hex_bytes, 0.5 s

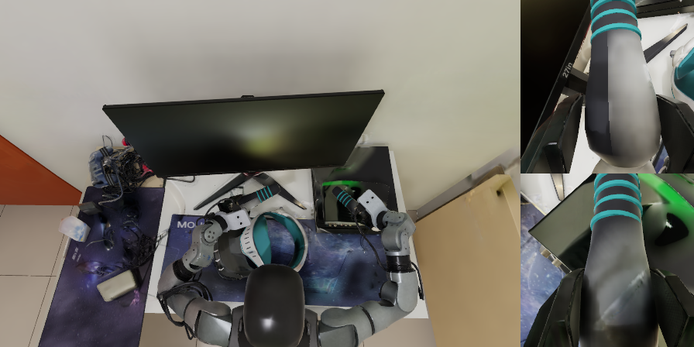R 317 884 296, -33 80 50, 77 -7 63, 42. L -50 848 304, 58 47 67, 37 58 -73, 53. Camera 1047, 0 90 44, 100 0 0

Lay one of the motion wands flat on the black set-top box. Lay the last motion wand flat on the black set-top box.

6BDA3A9646078C2A40FFFBAE8C19B968A9C5C2CD9A
